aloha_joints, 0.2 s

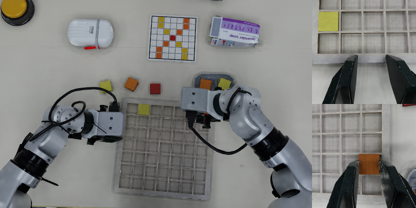R joints -45 -40 38 -2 1 46 70, 273 -69 27, -3 52 -85, 99 -8 -9, 24. L joints -34 58 -40 -4 -12 14 -65, 236 106 18, -6 -60 -80, -100 10 0, 34. Camera 141 3 864, 18 2 -98, -1 -100 -2
[-0.601, 1.013, -0.698, -0.063, -0.213, 0.251, -1.133, 0.41, -0.791, -0.695, 0.660, -0.026, 0.015, 0.811, 1.228, 0.30]

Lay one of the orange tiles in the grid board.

[-0.601, 1.008, -0.711, -0.069, -0.200, 0.265, -1.128, 0.41, -0.787, -0.685, 0.664, -0.017, 0.011, 0.808, 1.219, 0.21]
